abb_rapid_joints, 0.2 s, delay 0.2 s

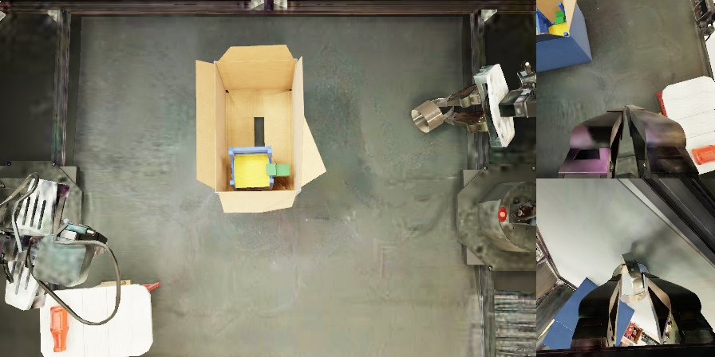R joints -96 -8 67 65 45 -7, 210 -346 39, 18 62 -76, -74 -43 -52, 22. L joints -12 -43 35 1 68 -2, -44 234 259, -7 -47 -88, -98 17 -1, 0. Camera -11 -10 848, 10 1 -99, 1 -100 -1
T_ROB_R: MoveAbsJ [-95.8,-8.3,66.5,65.2,44.9,-6.5], vmax, fine, tool0;
T_ROB_R: g_MoveTo 22.4;
T_ROB_L: MoveAbsJ [-12.0,-42.6,35.1,0.9,68.2,-2.1], vmax, fine, tool0;
T_ROB_L: g_MoveTo 0.0;

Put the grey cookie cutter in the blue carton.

T_ROB_R: MoveAbsJ [-95.2,-8.8,65.6,64.5,44.7,-5.1], vmax, fine, tool0;
T_ROB_R: g_MoveTo 0.0;
